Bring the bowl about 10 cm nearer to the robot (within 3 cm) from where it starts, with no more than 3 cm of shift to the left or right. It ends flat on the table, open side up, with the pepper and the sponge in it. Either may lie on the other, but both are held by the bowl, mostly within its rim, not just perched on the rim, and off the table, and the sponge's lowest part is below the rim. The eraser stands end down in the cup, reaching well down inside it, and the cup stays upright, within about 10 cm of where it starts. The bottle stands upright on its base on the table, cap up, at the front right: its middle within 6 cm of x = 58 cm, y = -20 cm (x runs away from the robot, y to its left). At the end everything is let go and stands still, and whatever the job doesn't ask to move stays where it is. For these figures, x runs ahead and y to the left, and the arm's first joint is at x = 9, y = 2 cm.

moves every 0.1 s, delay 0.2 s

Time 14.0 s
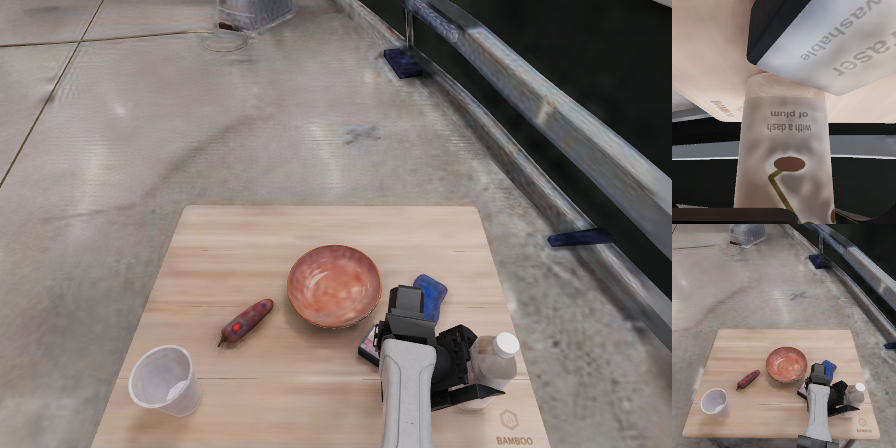C549 R562657305579561498504499600063

R500511501500499504490
R500511501500499504490
R500511501500499504490
R500511501500499505490
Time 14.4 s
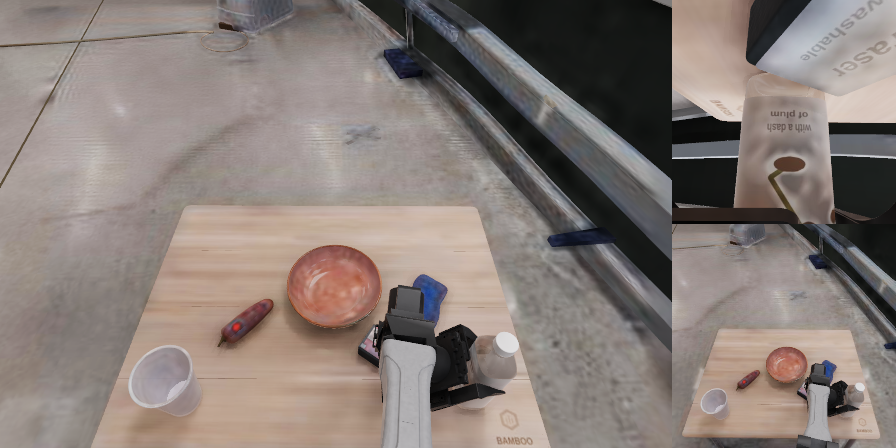C549 R562657305579561498503499600063

R500511501500499505490
R500511501500499505514
R500511501500499505513
R499511501500499505512
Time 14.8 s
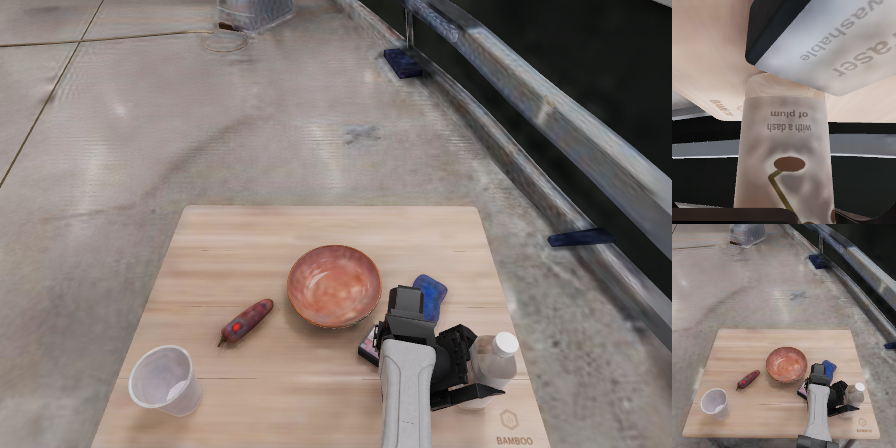C549 R562657305579561498503499600063

R499509501500499504500
R500503501
R501499501
R501497501
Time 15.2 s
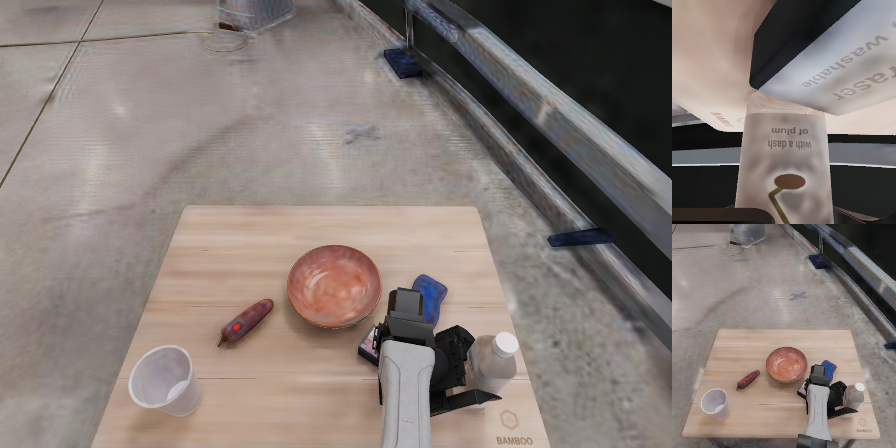C549 R561661305576565498502500600074

R502495501
R494491501
R485487501
R474480501
R463473500
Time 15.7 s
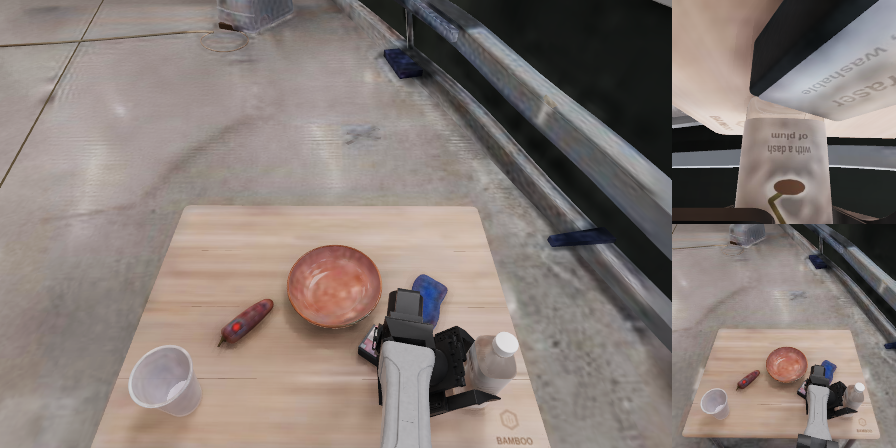C549 R561661305576565499502500600074

R464470501
R465471499503503500500
R468474495503505502500
R472480494506507506500
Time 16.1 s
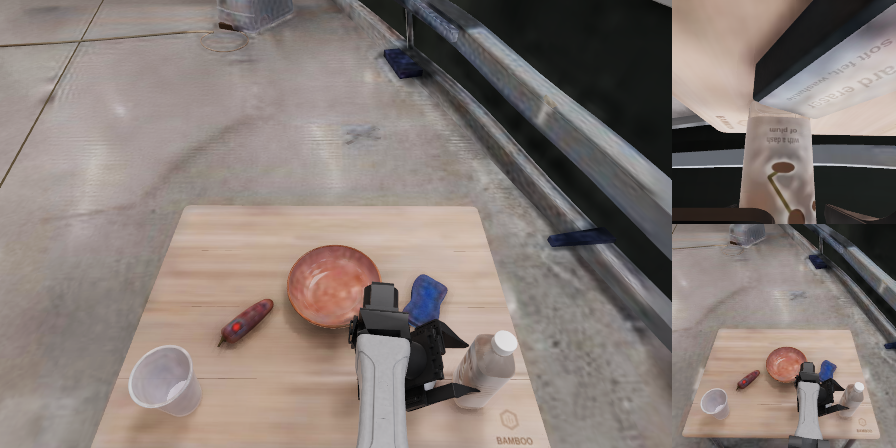C549 R549656308575566501499499600074

R473488494509507510500
R476494494511508515500
R479496495513509518500
R481492498515510521500
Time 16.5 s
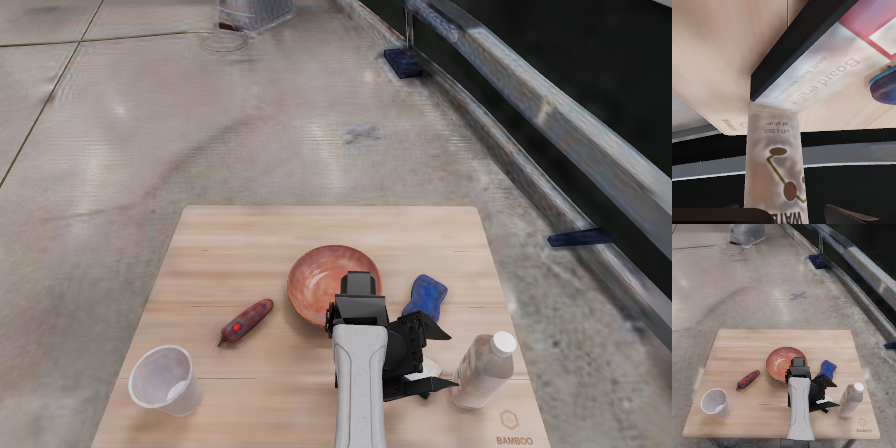C549 R542654308570571502505492600074

R482490499516511522500
R485489499516511523500
R486490498515511523500
R489490496514511524500
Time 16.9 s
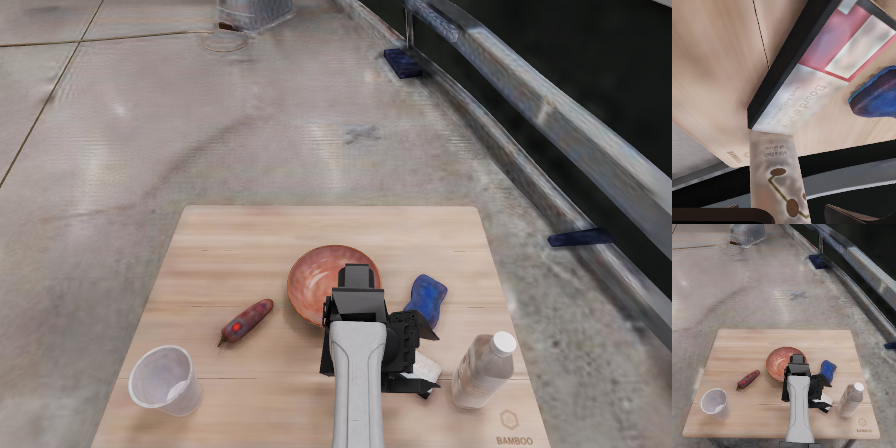C549 R536655309555583508515481597074

R492486496514511525500
R493483498515511525500
R491479501516511525500
R487479504516511524500
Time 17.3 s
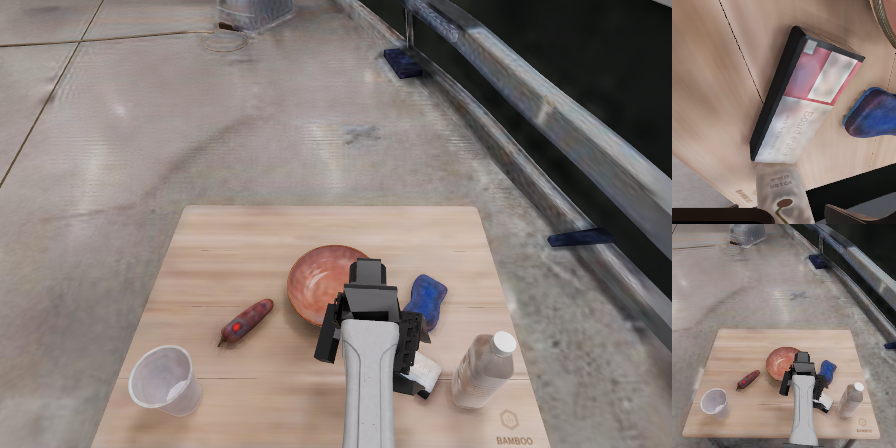C549 R533661309535593511529478593074

R485477509517511524500
R483479513517511524500
R482481517517511524500
R482488520515511522500
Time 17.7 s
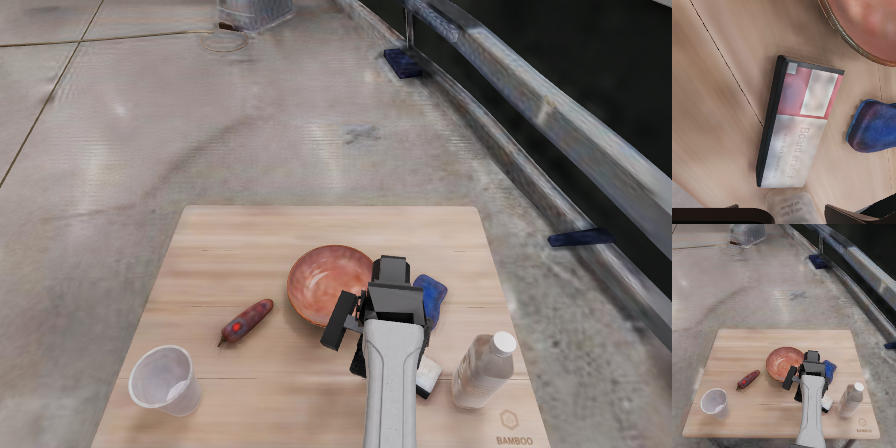C549 R530663310514598517543479588074

R483493523513510519500
R488494520510507513500
R491501518507506509500
R494505514505505506500
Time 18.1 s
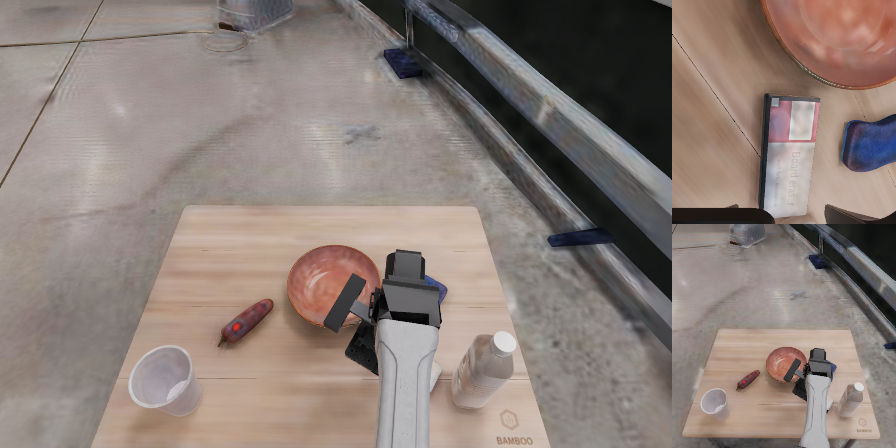C549 R525663314497596526553480582074

R496504513505504504500
R497501512505504502500
R497501510504504502500
R498503507502503501500
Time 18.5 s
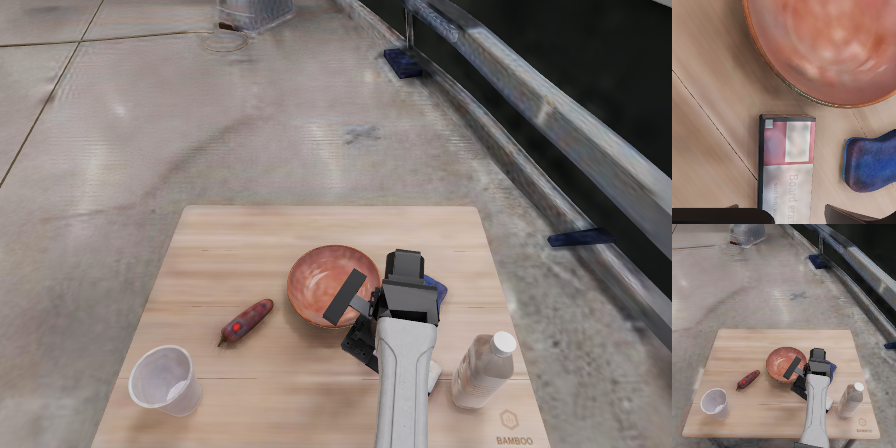C549 R523666317492595529556480581074

R499505505501503501500
R498506505
R498506505
R498504505
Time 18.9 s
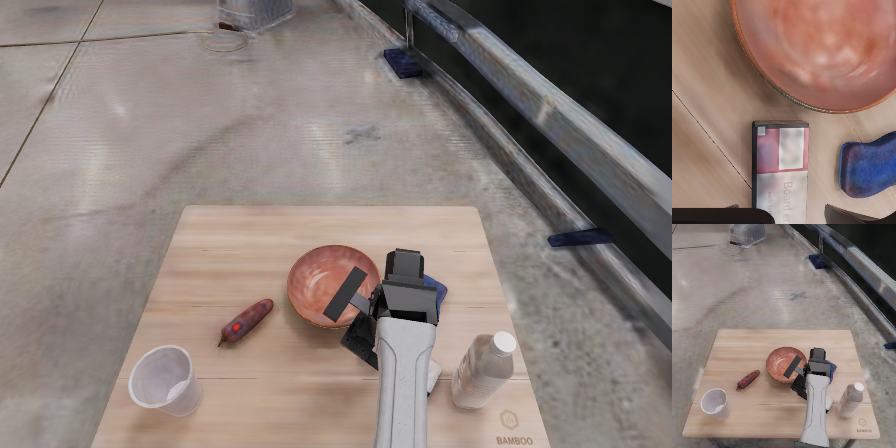C549 R523668319492595530557480580074

R498501504
R498500503
R498498502
R498498502
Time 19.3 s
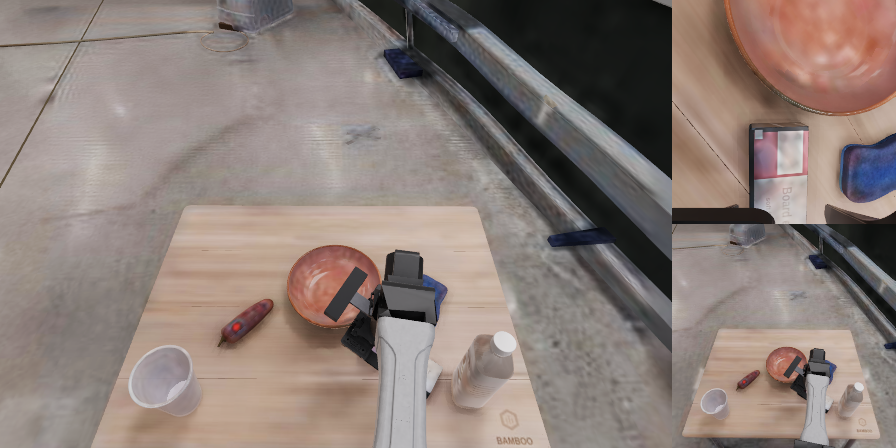C549 R523669319492595530557480579074

R498498502
R498498502
R498498502
R498498502
R498498502
R498498502
R498498502
R498498502
R498498502
R498498502
R498498502
R498498502
R498497502
R499497502
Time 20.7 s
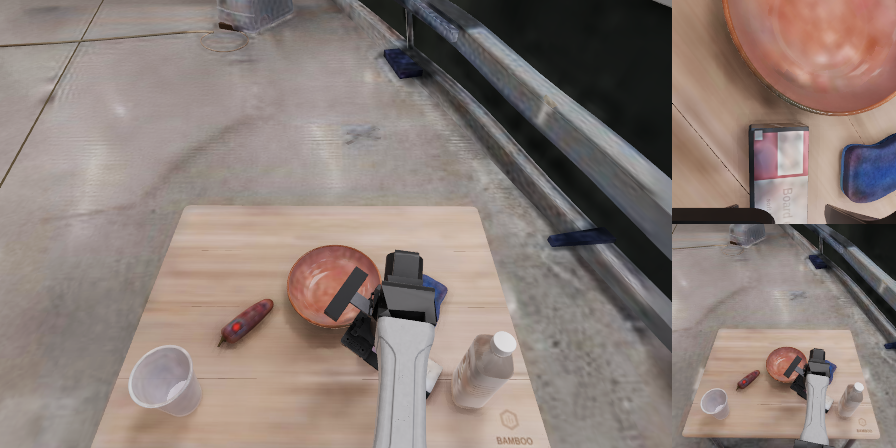C549 R523669319492595530558480579074

R500497502
R501497502
R501497502
R501497501
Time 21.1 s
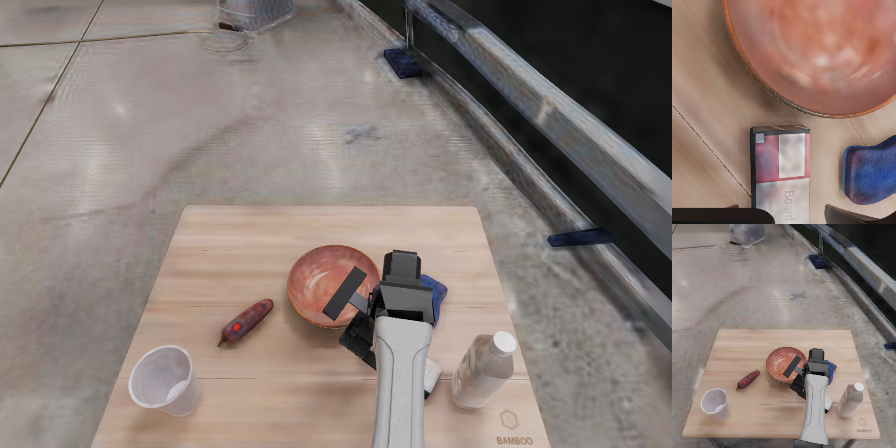C549 R522669320492595530559480578074

R501497501
R501497501
R501497501
R501497501
R499505504
R496512507
R493522511
R490530512
R491531511
R493529510
R497521507
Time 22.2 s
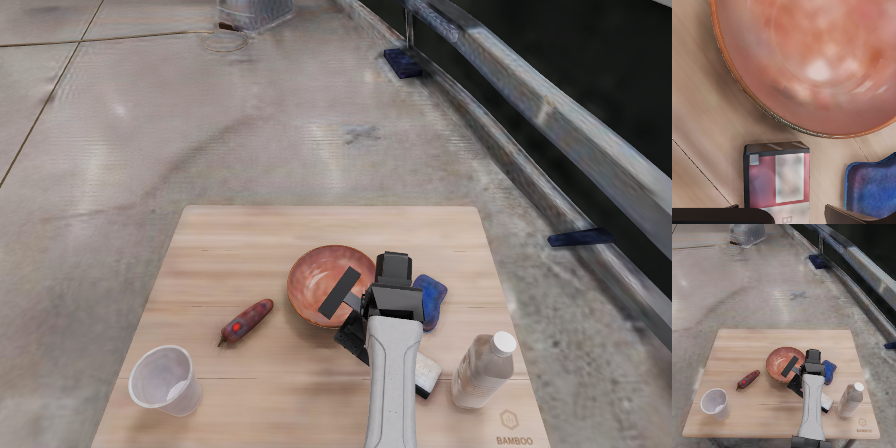C549 R519677324491595531558480579074

R500514504500501499500
R502510502499501498500
R502511501
R502514500
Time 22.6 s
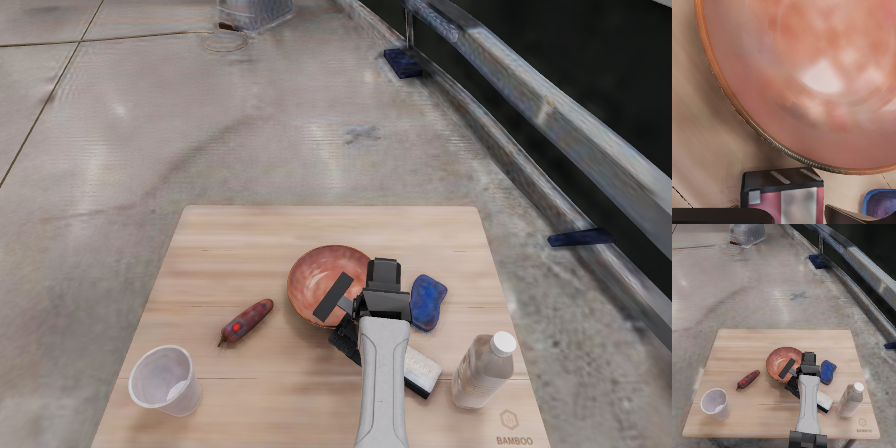C549 R517682325491595530558480579074

R501517500497500498500
R501517500497500498460
R501516500497500498460
R503515503499500498460
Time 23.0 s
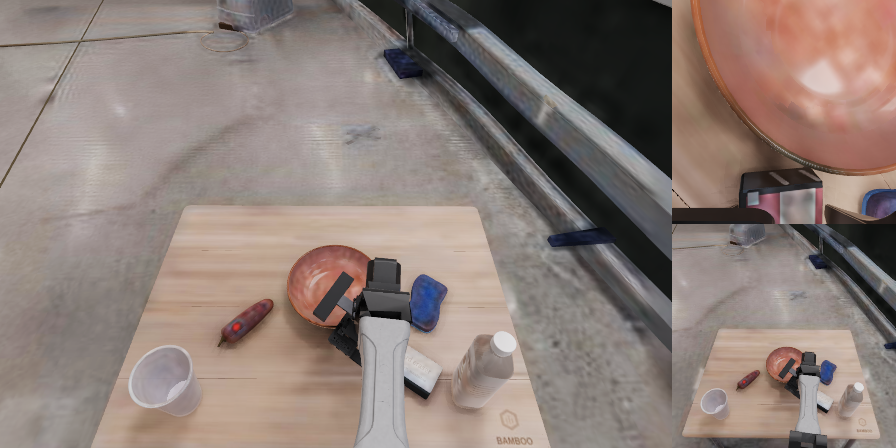C549 R516682325490595529559482579063

R504514504500500498460
R504514504500500498460
R504515504500499498460
R503506502
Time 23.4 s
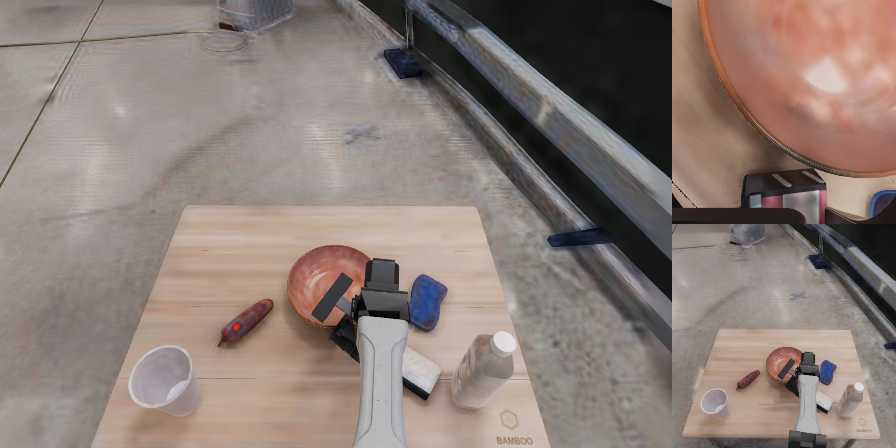C549 R516682324490595528559483579060

R501498499
R497480493501500498490
R494462487502500498490
R487444477503500500490
R482427469505500503490
R487431475506500503490
R483430471508501508490
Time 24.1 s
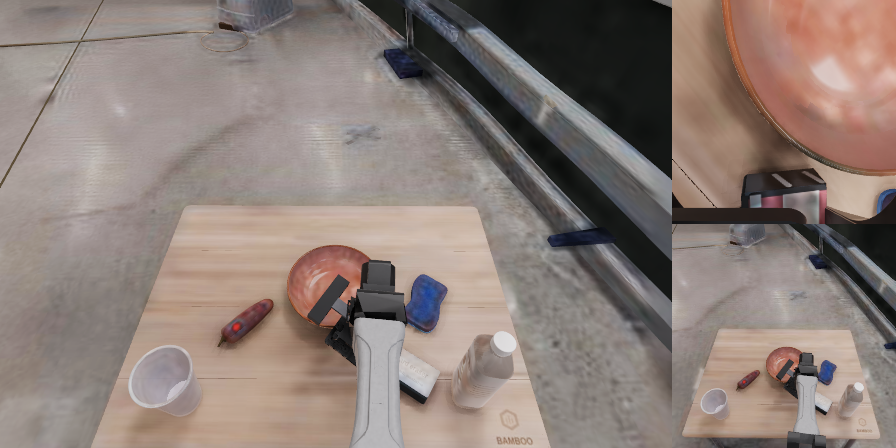C549 R513678320489596527559484579059

R478437463507501513490
R468441455506501518490
R462436460509501520490
R455431469512501522490
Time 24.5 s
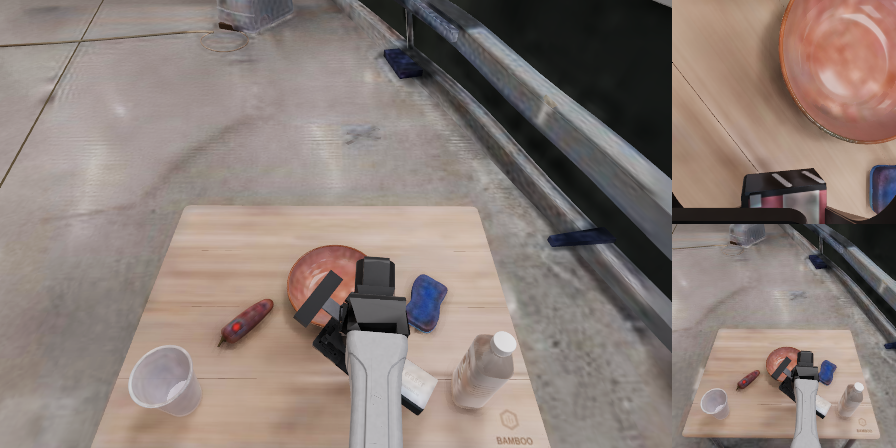C549 R506662310480593531561487578059

R448432475514501522490
R442435481515501522490
R439439483514501522490
R440440485514502522490
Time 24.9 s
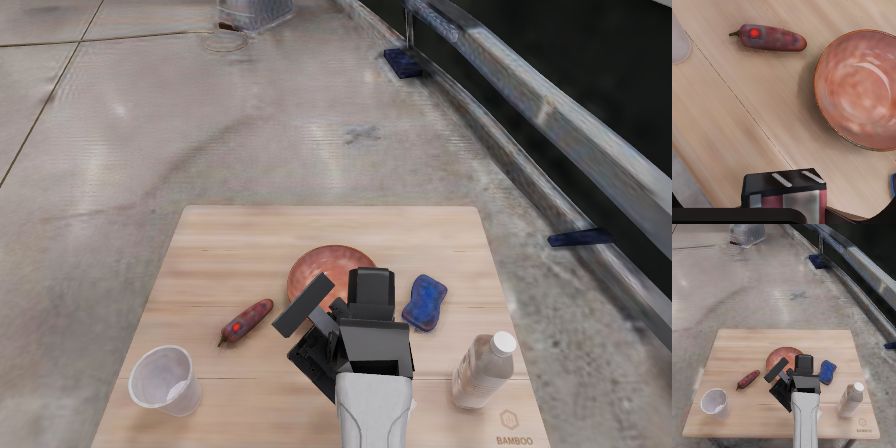C549 R492646302463584540565492576059

R443440486515502522490
R448442486514503521490
R452443488514502520490
R461448490513502517490
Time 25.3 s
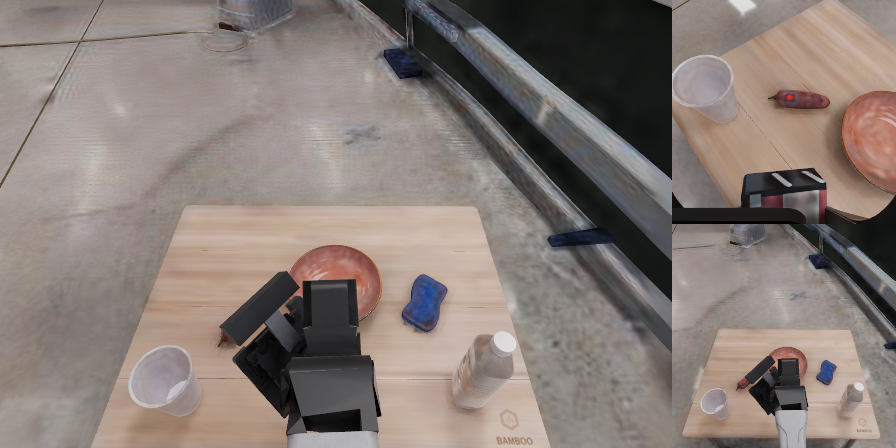C549 R474634297448570548566498575059

R467454491511502515490
R478462492509502512490
R485468493508502509490
R493475493506502506490
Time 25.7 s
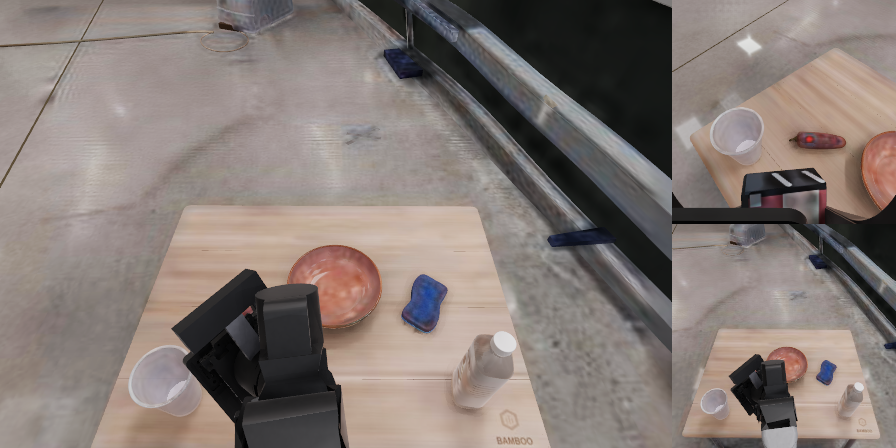C549 R461624296439558554567502574059

R497479493506501503490
R500481492505501502490
R501482492505500501490
R502482491505500501490
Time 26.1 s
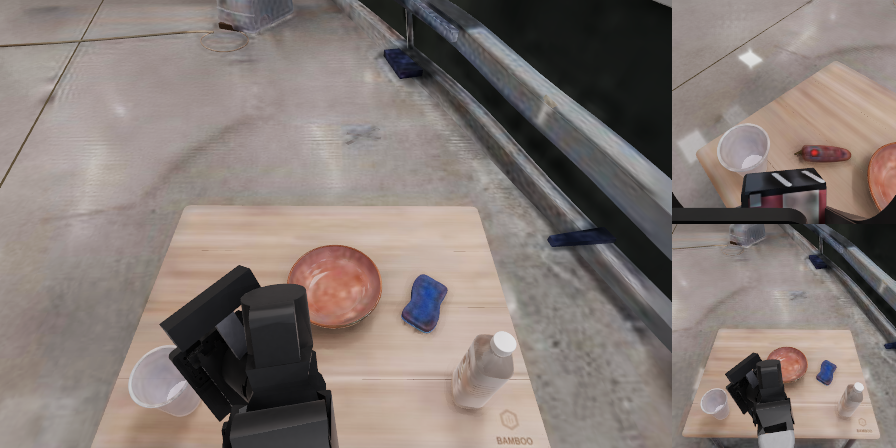C549 R459622297437555555568503573059

R502482491505500501490
R502482491505500501490
R502482491505500501490
R502482491505500501490
R502482491505500501490
R502484493505500501490
R501489496504500500490
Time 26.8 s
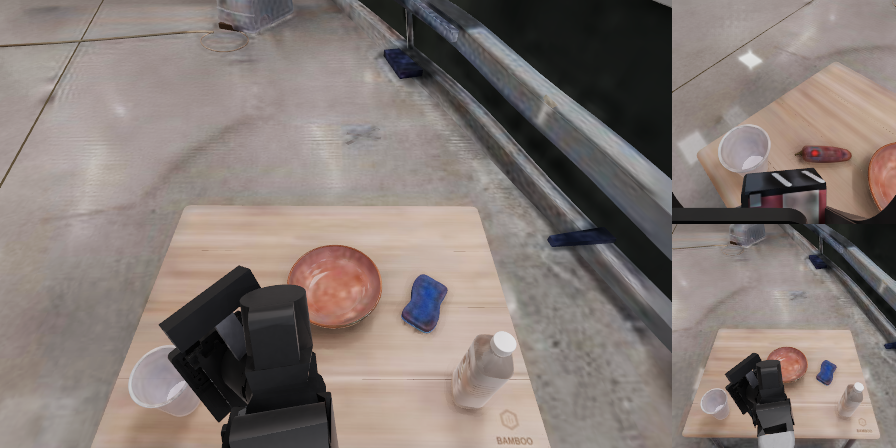C549 R459621295437554556568503573059

R501498499
R501504501
R500505501
R500504501
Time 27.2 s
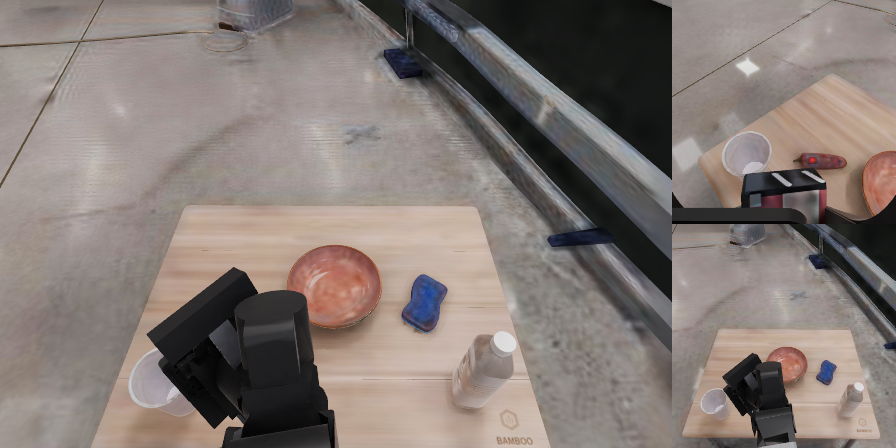C549 R459617294437551558568500573059

R500504501
R500504501
R500504501
R500504501
R500504501
R501504501
R501504501
R501504501
R501504501
R496502502501500502490
R492500503504500505490
R486497504507500508490
R481489504510500511490
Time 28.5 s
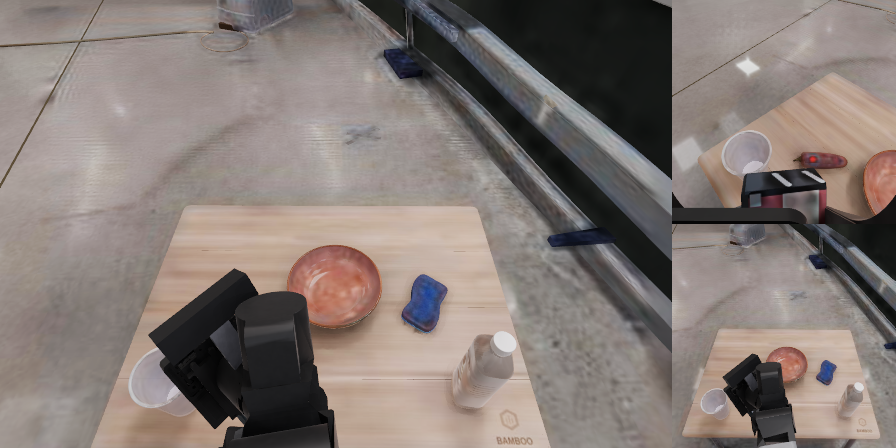C549 R459619295437551558568501573059

R477480506514500513490
R477475508516500515490
R478474509516500515490
R479475510516500515490
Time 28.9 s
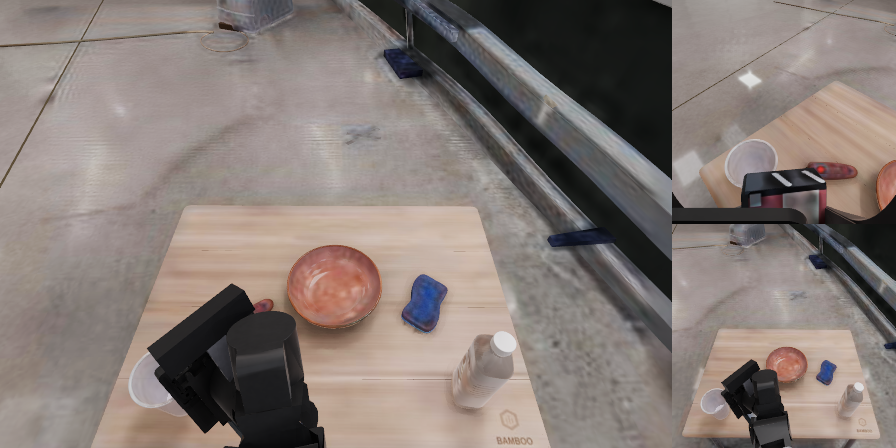C549 R453621295433541561568502573059

R479475510515500515490
R478476508515500515490
R479475507515500515490
R480474507516501515490
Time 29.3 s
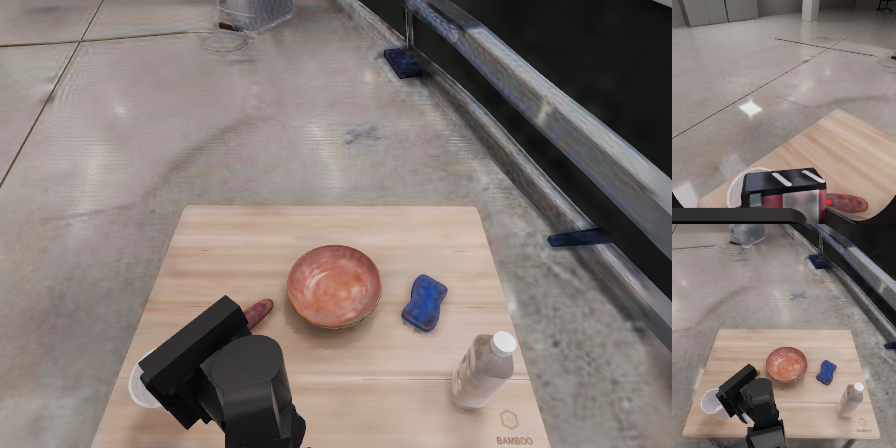C549 R447619297428525565568503573059

R482473508516501515490
R483472509516502515490
R483473509516503515490
R483477511515504514490
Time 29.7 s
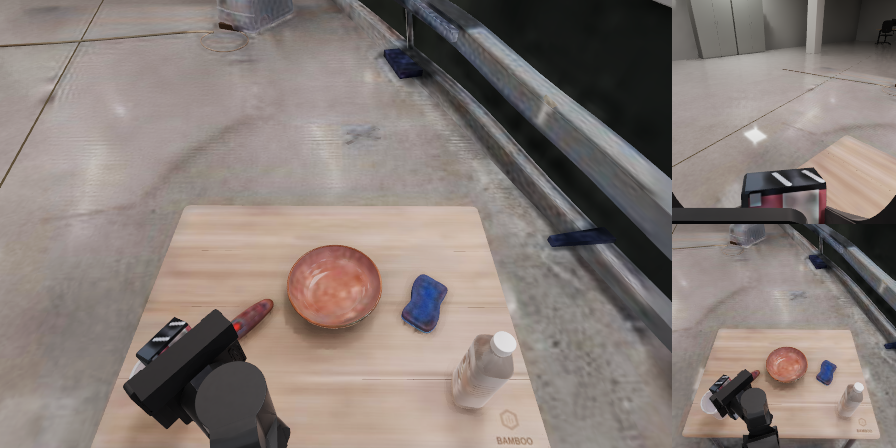C549 R440616297424508565565503576059

R482483513513504514490
R481489515512504514490
R475498518510504513490
R470503519508504512490
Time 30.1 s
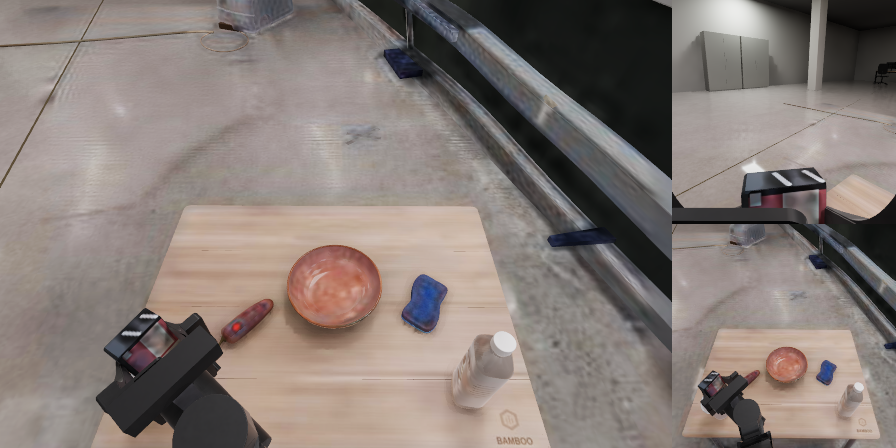C549 R433610298424489564564500577059

R471510518505505509490
R476514516503505506490
R487518515502506504490
R495522514502506503490
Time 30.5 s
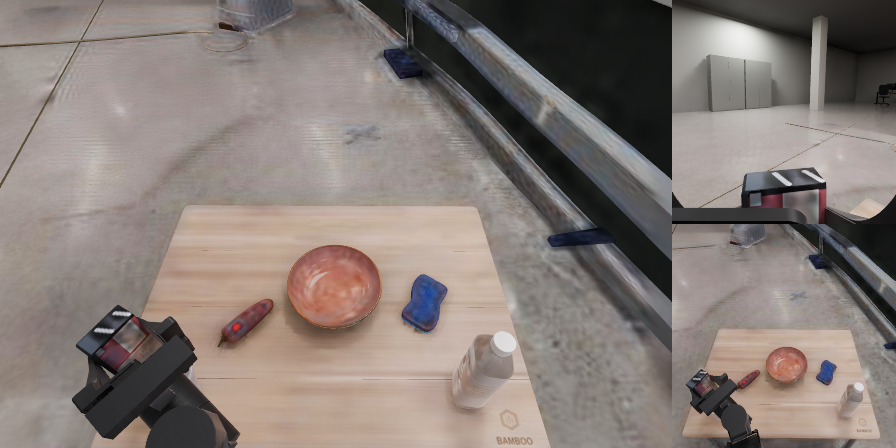C549 R422614300424480562563501577059

R501529513501506502490
R503536511500505501490
R502542510499504501490
R502544509499504501490
